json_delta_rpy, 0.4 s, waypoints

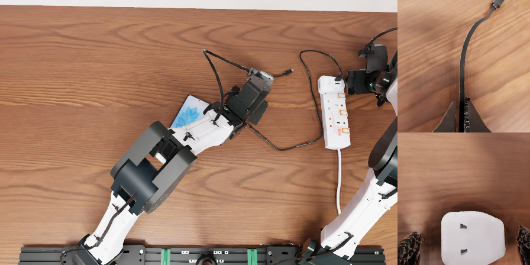R 510 -458 24, 56 -4 -83, 9 -99 10, 72. L 433 -130 41, 61 -38 -69, -53 -85 0, 3. Camera 29 37 898, 33 -2 -94, 1 -100 2

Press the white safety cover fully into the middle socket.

{"right": {"position": {"x": 4.2, "y": -4.7, "z": -3.4}, "rotation": {"roll": -0.5, "pitch": 0.0, "yaw": -0.6}, "grip": 0.79}, "left": {"position": {"x": -4.9, "y": 3.5, "z": 0.8}, "rotation": {"roll": 0.3, "pitch": -0.3, "yaw": 0.5}, "grip": 0.00}}
